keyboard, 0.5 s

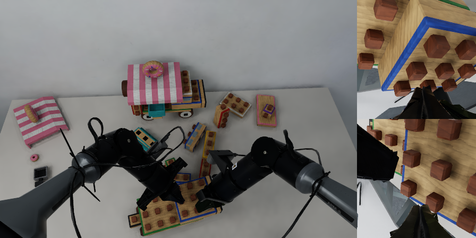R 55 657 173, -58 78 -25, 71 63 32, 0. L 2 658 192, 57 78 -26, 69 -29 66, 0. Camera 800, 0 84 54, 100 0 0

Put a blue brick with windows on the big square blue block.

R> r1
